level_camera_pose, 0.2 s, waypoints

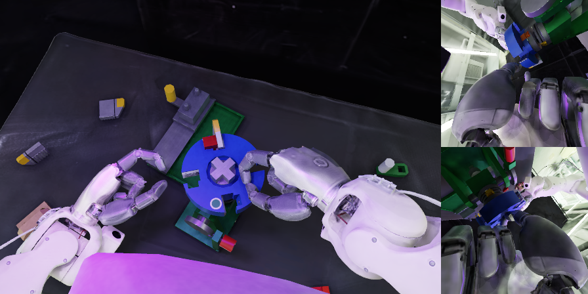R 38 584 185, -73 69 1, -1 1 -100, 0, tips -36 -92 189, -35 -95 191, -21 -75 99, -2 -79 92, 15 -87 82. L -100 607 208, 99 -5 11, -11 4 99, 18, tips -43 83 195, -42 109 196, -20 75 102, 0 77 96, 19 83 84. Camera 796, 0 92 40, 100 0 0
R509646296427569501499501400000t500500500i500500500m500500500r500500500l500500500 L475652302599495511489504599018t500500500i500500500m500500500r500500500l500500500

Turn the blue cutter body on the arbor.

R509646296428569501499500400000 L475652302599495511489504599021t500501500i500499500
